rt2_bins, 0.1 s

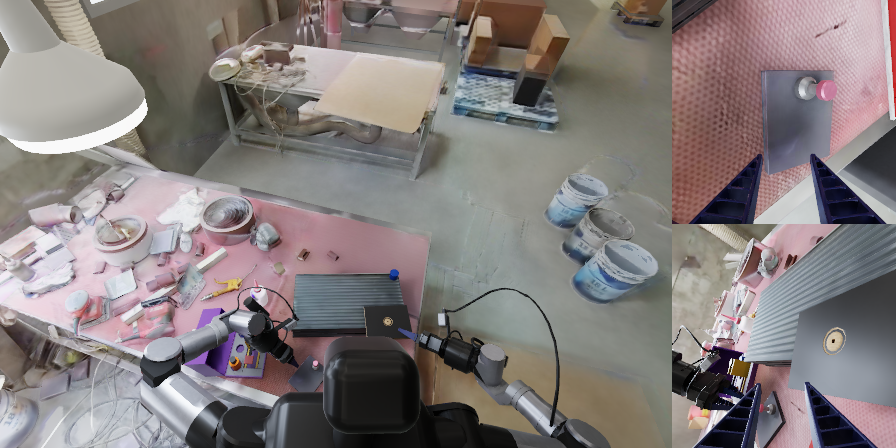R 358 -218 189, 61 72 -32, 21 -54 -82, 37. L 291 166 72, -14 -51 -85, -54 -68 50, 42. Camera -73 43 1234, 66 -3 -75, -2 -100 2

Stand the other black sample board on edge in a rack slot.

0 125 124 123 140 129 119 166 128 128 128 128 128 128 150
